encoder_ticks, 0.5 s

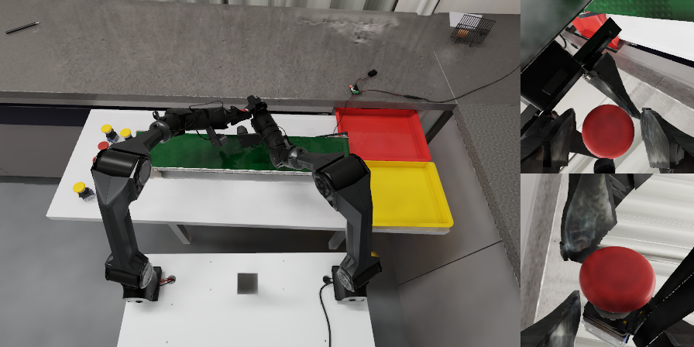R joints 31 117 -66 9 -44 -106, 504 -17 198, 91 41 -5, -3 17 98, 44. L joints -14 117 -81 -90 50 -113, 462 12 193, 37 -86 -35, 53 50 -69, 48. Camera -153 -37 896, 50 0 -87, -1 -100 0
2405,3379,1295,2156,1549,846,44,1890,3381,1129,1029,2613,765,48

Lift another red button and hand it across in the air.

2379,3362,1336,2130,1525,879,12,1950,3312,1199,1067,2657,772,48
